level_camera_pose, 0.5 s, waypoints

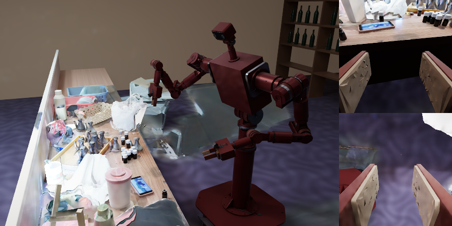R -114 692 2091, -13 99 -7, -39 1 92, 29. L 192 752 1411, -95 31 -9, -10 -1 100, 43. Base. Camera 865, 0 34 94, 100 0 0
R472673773487599493461501592029 L548688603405531491490499600043 B500500500

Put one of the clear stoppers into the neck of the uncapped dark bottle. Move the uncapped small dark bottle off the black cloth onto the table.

R472673773486599493462501592028 L548688603405531491490499600042 B524506506
